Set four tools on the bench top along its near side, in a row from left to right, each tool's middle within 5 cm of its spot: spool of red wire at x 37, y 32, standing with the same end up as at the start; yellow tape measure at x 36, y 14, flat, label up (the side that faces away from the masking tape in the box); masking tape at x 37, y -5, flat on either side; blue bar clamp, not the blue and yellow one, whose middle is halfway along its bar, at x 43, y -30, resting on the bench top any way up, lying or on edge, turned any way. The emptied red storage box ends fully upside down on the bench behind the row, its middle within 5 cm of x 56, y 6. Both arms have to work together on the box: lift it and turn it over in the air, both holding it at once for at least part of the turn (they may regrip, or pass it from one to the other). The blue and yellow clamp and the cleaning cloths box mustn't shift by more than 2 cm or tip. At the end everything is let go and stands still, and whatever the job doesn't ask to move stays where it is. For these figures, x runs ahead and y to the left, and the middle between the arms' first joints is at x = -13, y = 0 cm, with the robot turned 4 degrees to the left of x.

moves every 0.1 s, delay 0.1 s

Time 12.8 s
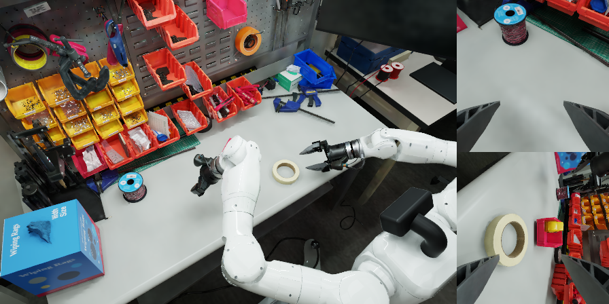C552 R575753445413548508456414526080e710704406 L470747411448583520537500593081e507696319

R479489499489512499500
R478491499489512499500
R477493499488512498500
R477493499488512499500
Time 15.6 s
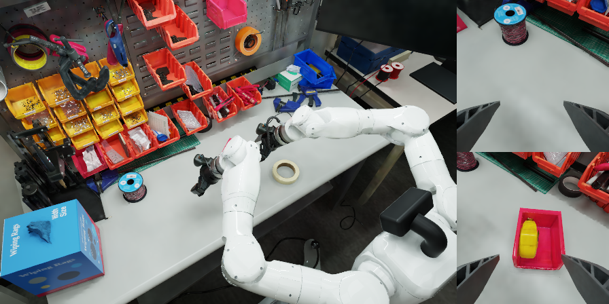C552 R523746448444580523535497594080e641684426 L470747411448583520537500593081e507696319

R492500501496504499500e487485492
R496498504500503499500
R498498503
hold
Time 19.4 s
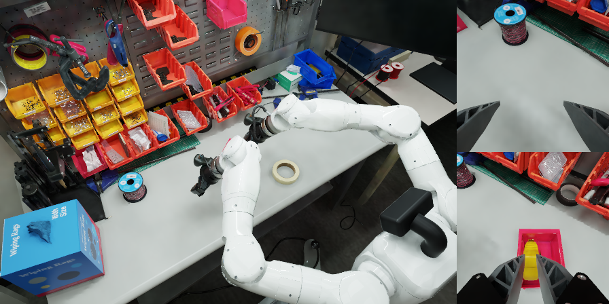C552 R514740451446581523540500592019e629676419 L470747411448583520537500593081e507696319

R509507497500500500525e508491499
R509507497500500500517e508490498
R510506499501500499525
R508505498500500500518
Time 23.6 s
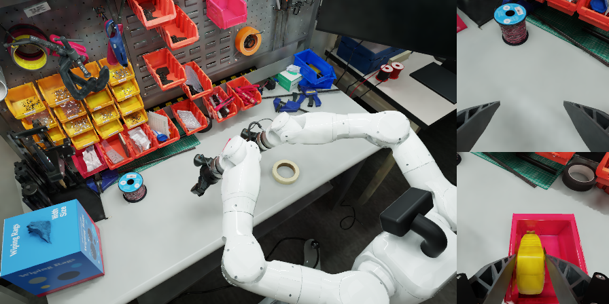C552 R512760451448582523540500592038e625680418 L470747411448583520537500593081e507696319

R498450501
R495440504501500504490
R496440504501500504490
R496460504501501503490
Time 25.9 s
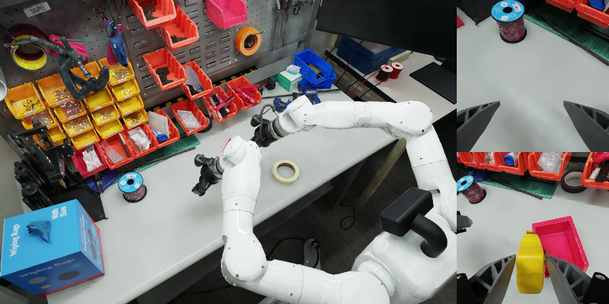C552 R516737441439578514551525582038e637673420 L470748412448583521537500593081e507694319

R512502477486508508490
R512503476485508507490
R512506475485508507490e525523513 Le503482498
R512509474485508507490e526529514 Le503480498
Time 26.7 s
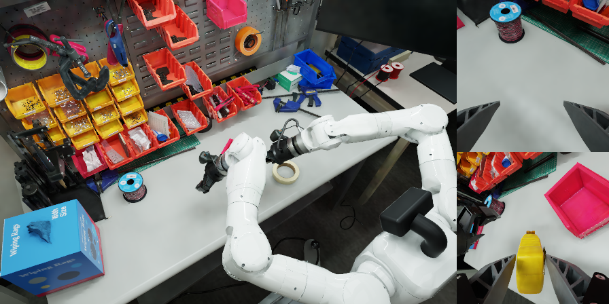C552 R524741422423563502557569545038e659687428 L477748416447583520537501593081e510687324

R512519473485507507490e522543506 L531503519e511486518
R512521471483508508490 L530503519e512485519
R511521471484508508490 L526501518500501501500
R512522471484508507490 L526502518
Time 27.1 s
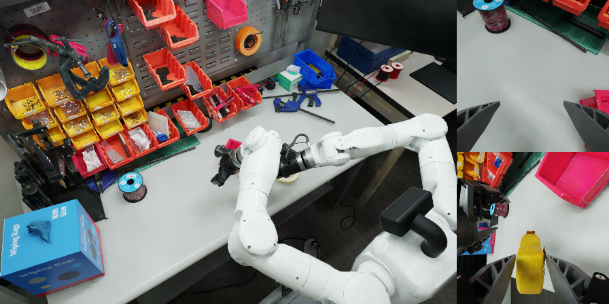C552 R528748413415553500552583522038e667701429 L490749424449583521538500592081e514685332

R513522471484507507490e518540496 L527503518
R513523471485507507490e518545494 L528502518
R508515480490504504490 L528502518501501500500
R504507488496500501490 L527502519
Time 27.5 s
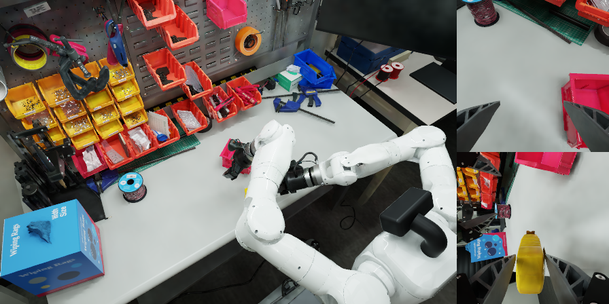C552 R532754405411546501546589502038e672712428 L501749430449583522539500592081e519685339

R500499497 L524502517e518491519
R500499497e502512498 L520501514e517491516
R500499497e502514497 L513499511
R500500495 L506499506
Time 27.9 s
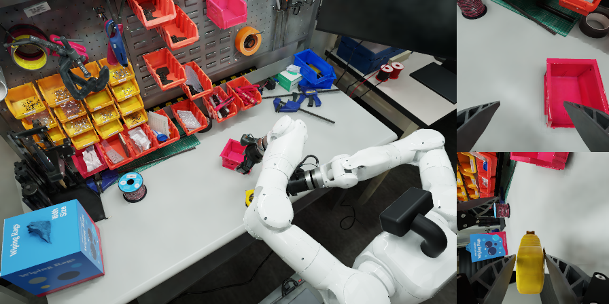C552 R532755404411545500545589500038e673715427 L512750438449583523540499592081e525684347

R500500497 L504500505
L504500505
Re501513497 L506500505
Re501514497 L504499504
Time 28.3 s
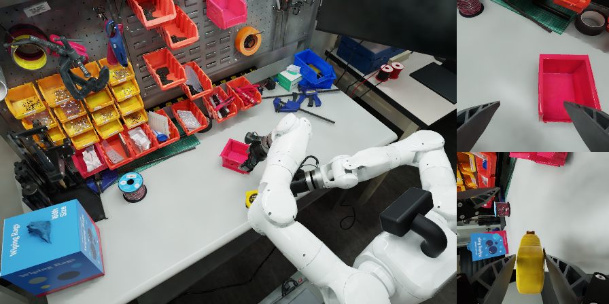C552 R532755404411545500545589501038e674717427 L515751440449583522540500592081e527684349

L503499504
L503499504
L503499504
L502499504
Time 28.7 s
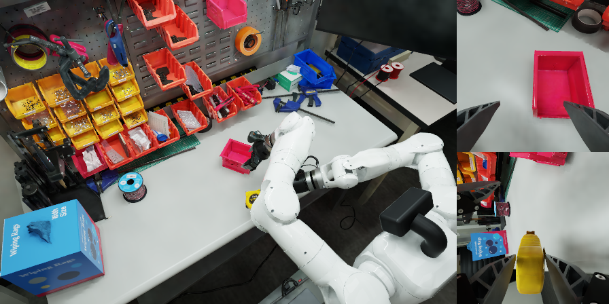C552 R532755403411545500545589500038e674719426 L518751441449583522540500592081e529685351

Re500510497 L500498503
Re500510498 L498498501
L496498500
L496498500
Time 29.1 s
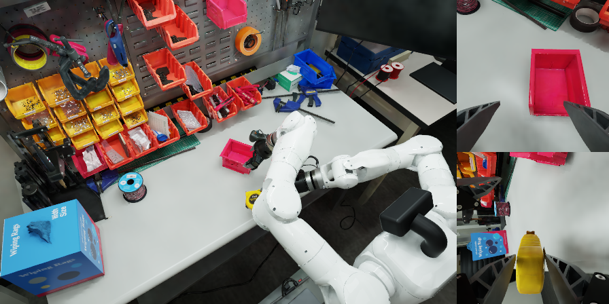C552 R532755403411545500545589500038e674721425 L519751442450583522540500592081e530685352

L496498500
L496498500
L497499500
hold
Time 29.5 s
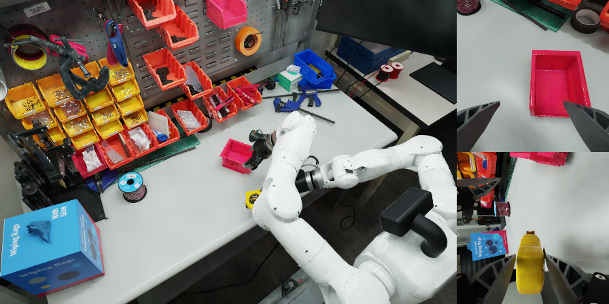C552 R532755403411545500545589500038e674721425 L518751442449583522539500592081e530684352

hold
hold
hold
hold
L496505502500501499487
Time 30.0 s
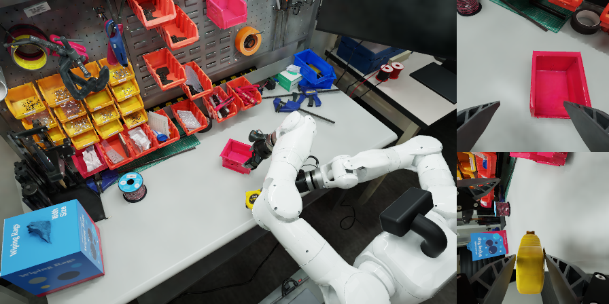C552 R532755403411545500545589500038e674722425 L518751442449583522539500592081e530684352

L492511505499501499488
L488515504499500500480
L489516504499501501486
L489516504499501500479
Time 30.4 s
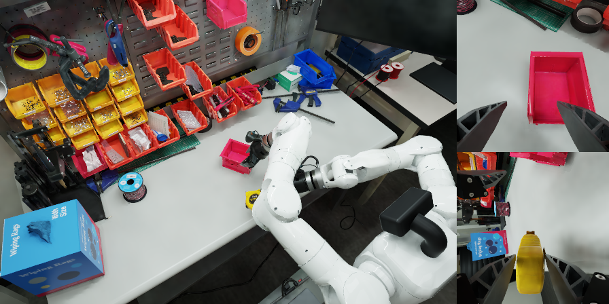C552 R532755403411545500545589500038e674722425 L515755444449583523541500591057e530686353

L489517505500501500485
L487520505500500500489
L485524504499500500495
L487520504
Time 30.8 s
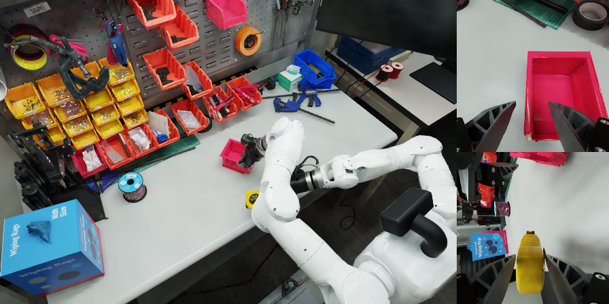C552 R532755403411545500545589500038e674722425 L510763447450583524542499591040e530690354

L491516502
L495508501500500500462
L497503500499500500462
L498500500499500500477
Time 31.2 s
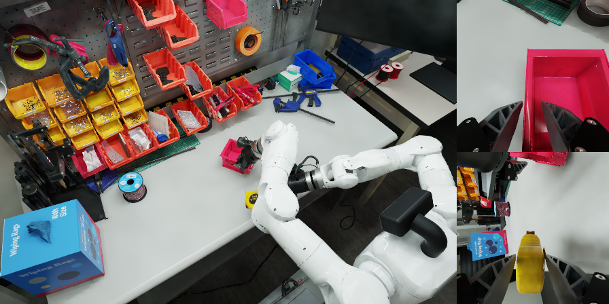C552 R532755403411545500545589500038e674722425 L507766447450583523542500591004e530693354

L500501499
L500502498
L500502498
L500502499
L499496500
L499490502
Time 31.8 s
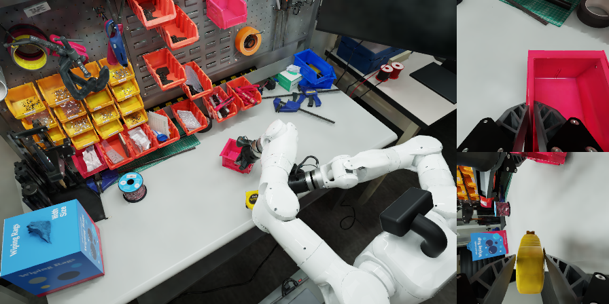C552 R532755403411545500545589500038e674722425 L507766447450583523542501591002e531692355

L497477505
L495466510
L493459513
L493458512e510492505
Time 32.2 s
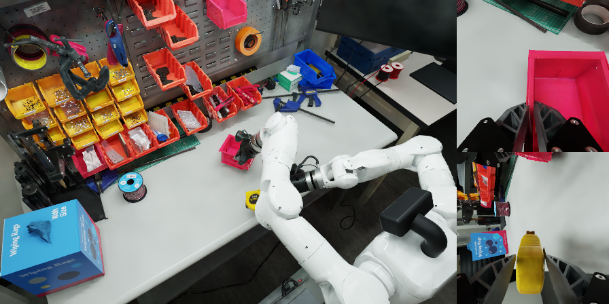C552 R532755403411545500545589500038e674722425 L506756449450584522542502591002e533690356

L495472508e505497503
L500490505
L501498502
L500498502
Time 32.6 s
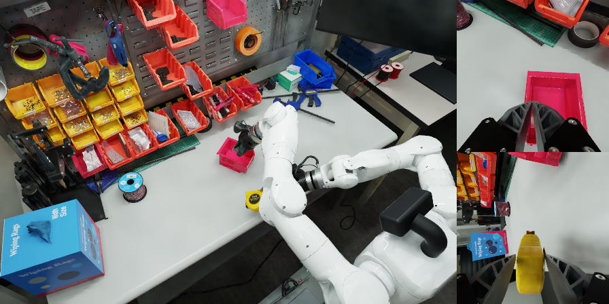C552 R532755403411545500545589500038e674722425 L505750451450584522542501591000e535688357

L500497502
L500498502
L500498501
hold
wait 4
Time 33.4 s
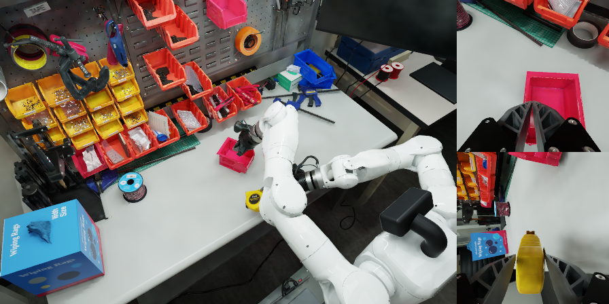C552 R532755403411545500545589500038e674722425 L505749451450583523542501591000e534688356

L497505496501502500538
L495511491501503500538
L499520490500503501527
L505526494500503501508
L506520497
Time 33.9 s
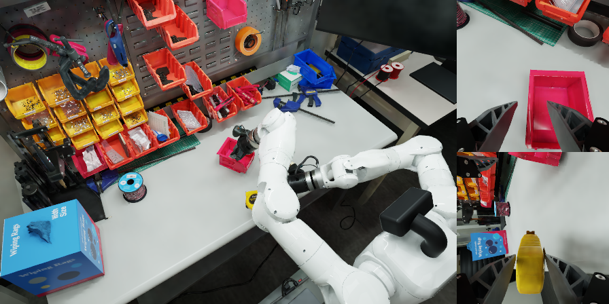C552 R532755403411545500545589500038e674722425 L505755449450582527546499589038e530690353

L500516498
L499516500
L499518498
L499514499
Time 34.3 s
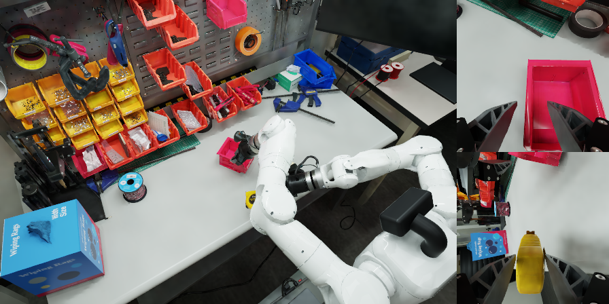C552 R532755403411545500545589500038e674722425 L505761449450583527546499589038e529692353

L499511499
L498509499
L498509499
L498509500
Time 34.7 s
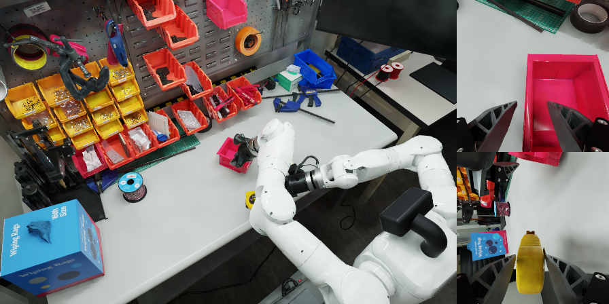C552 R532755403411545500545589500038e674722425 L504764449450583527546499589038e529694353

L498510500
L499508500
L499505499499499500462
L500502499499499500462
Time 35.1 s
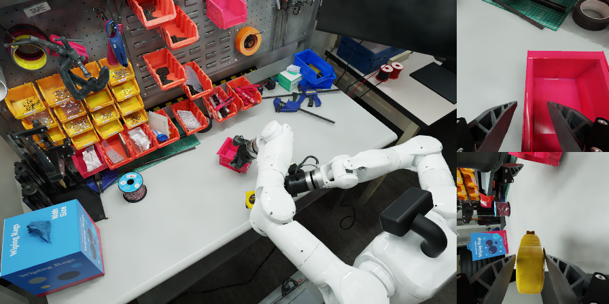C552 R532755403411545500545589500038e674722425 L504766450450583526546499589024e529695354

L500502499499500500477
L500502499
L500503498
L500503498
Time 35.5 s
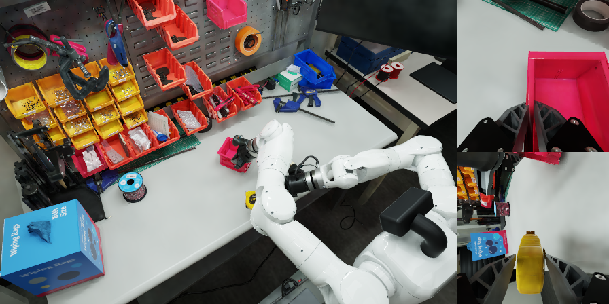C552 R532755403411545500545589500038e674722425 L504766450450583526546499589002e529695354

L500502499
L500502499
L500502498
L500502498
L500502499
L500502499
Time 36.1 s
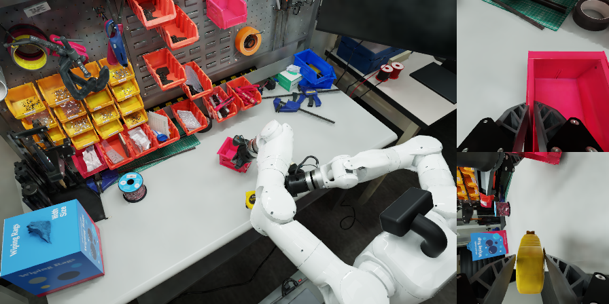C552 R532755403411545500545589500038e674722425 L504766450450583526546500589002e529695354

L500502499
L500502499
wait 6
L499496500
L499491501
L497483504
L497476507
L498480507
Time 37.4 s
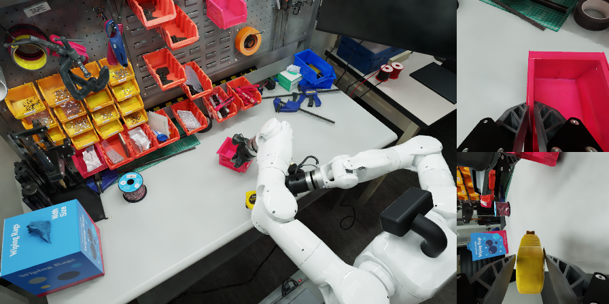C552 R532755403411545500545589501038e674722425 L503763450450583524546502589002e530694354

L499489505
L500494503
L500495503
L500495503
L500495503
L500495503
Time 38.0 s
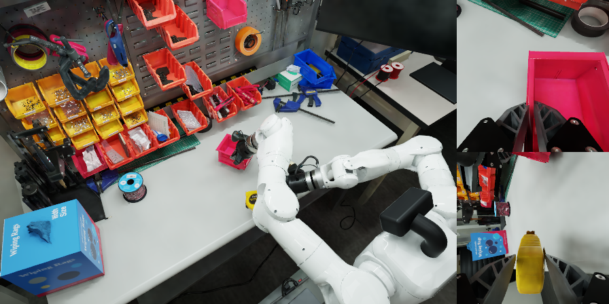C552 R532755403411545500545589501038e674722425 L503761450450583525546501589002e531693355

L500497502
L500498501
hold
hold
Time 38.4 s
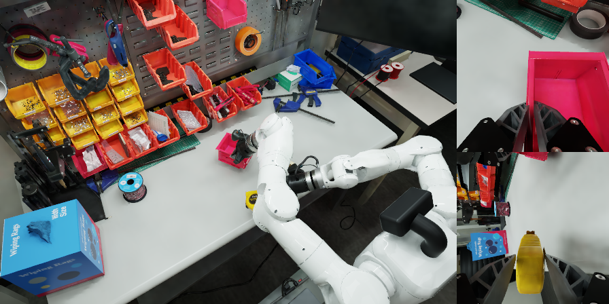C552 R532755403411545500545589500038e673722425 L503760451450583525546500589002e531692355

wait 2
R494500509 L500485503501499499499
R488500518 L499471507502498497499
R488498520 L498470508502498498499
R487497522 L506479506505496494499
R484498525e488511499 L515486504508493488499
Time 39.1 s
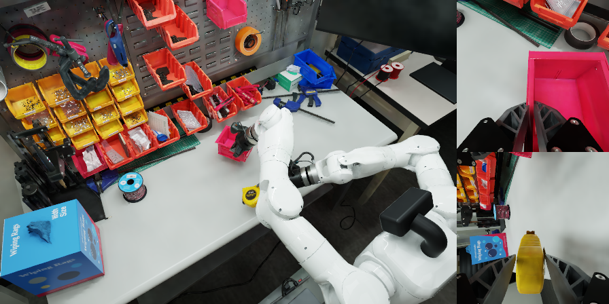C552 R528756408411546499546589500038e671722426 L503751453453584527543496590002e533689355

R487508523e491517497 L516487503510492487499
R492520514 L516489503509492487499
R497528504 L519492503509492487499e489509492
R499527501 L519492503509492487499e487512492
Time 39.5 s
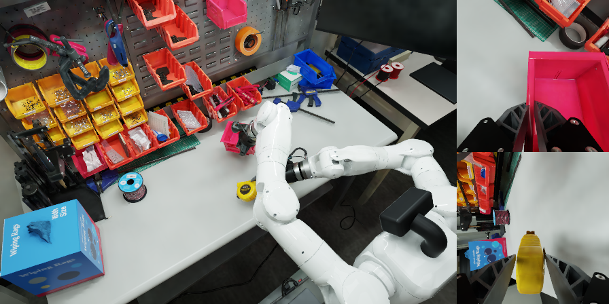C552 R524761416411545500545589501038e668727425 L510745455466587534528475593002e529689352

R501521499 L522496503509493485499
R501515499 L521495503509492486499
R500507500499500500540 L518495502509493488499
R500503500499500500540e500507497 L515495501507495490499
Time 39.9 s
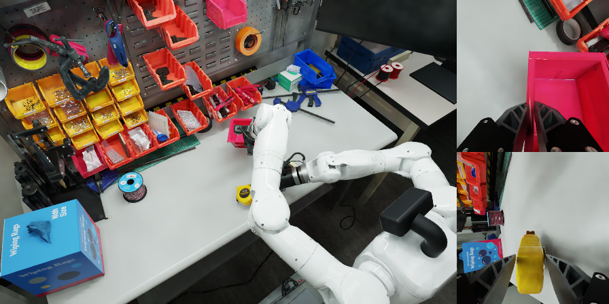C552 R524767416411545500545589500044e668729424 L518743456479588543511458590002e524693349

R500502500500500499537e500506497 L512497501505496491499e493516495
R501503500500500499517 L507499501503497495499e497515499
R501502500 L509501500503498495499
R501502500 L508499500503498495499
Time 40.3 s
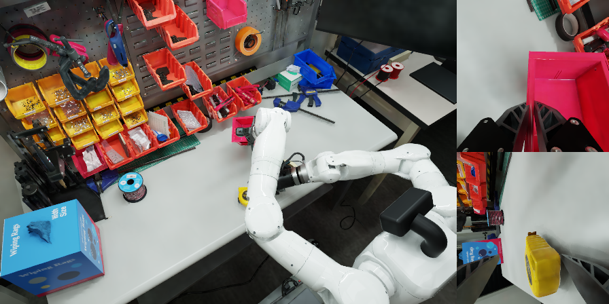C552 R524767416411545499545589501081e668731424 L522741457484587547503452588002e522696347

R501503500 L508499501503497494499
R501502500 L507499501503497494499
R501502500 L507499501503497495499
L505499500502498497499e498511499
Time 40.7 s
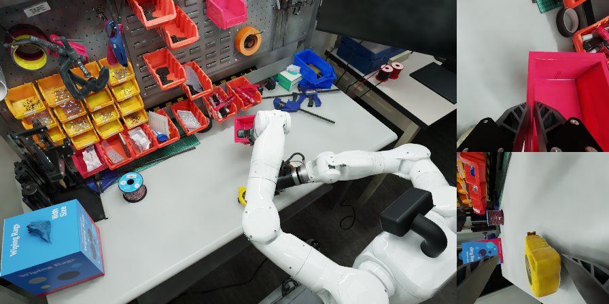C552 R524767416411545499545589501081e668731424 L524740457488585551496448586002e521698346

L504500500e500510501
L504502500
L502502500
L501502499
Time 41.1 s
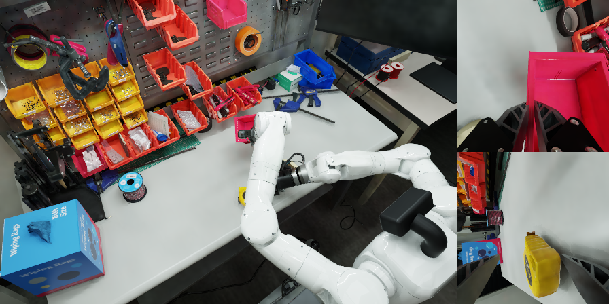C552 R524767416411545499545589501081e669731423 L525740457489585552495448585002e520700345

hold
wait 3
R513500501
R526500501
R524484501504500502500
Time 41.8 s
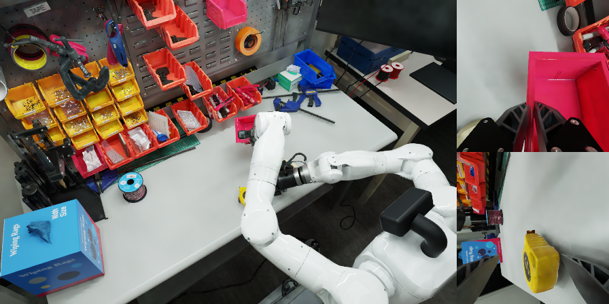C552 R529767416411545500545589501081e672729423 L525740457489585551495448585002e520701345

R518469500509499503500
R514458511513497505500
R513456523515497505500
R513465531512499504500
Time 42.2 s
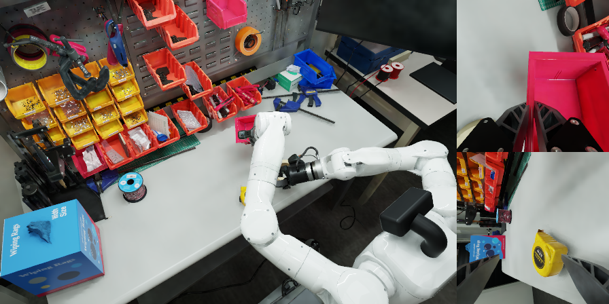C552 R535756418409541503541590514081e681724422 L525740457489585551495448585002e520701345

R512474530510499504500
R512481533508499503500
R513484534507499502500
R512484535507500503500e511497495
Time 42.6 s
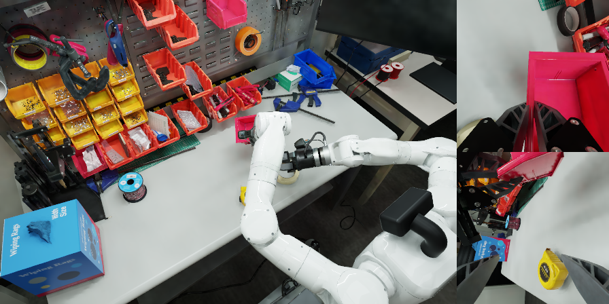C552 R540746429407536505536589528081e687719421 L525740457489585551495448585002e520701345

R512485534507500503500e510498495
R512488533506500502500
R513489534506500502500
R513487535507500502500
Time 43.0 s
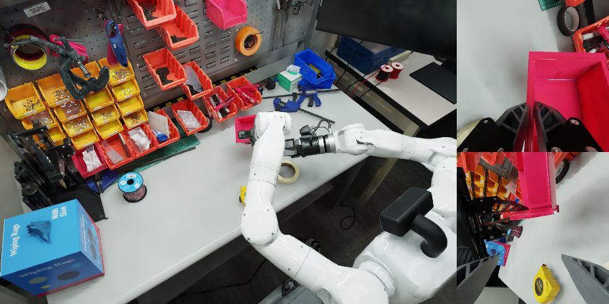C552 R545740444405532507532587538081e691717419 L525740457489585551495448585002e520701345

R513487536507500502500
R507491522504500502500
R506492519503500501500
R507492518503499501500
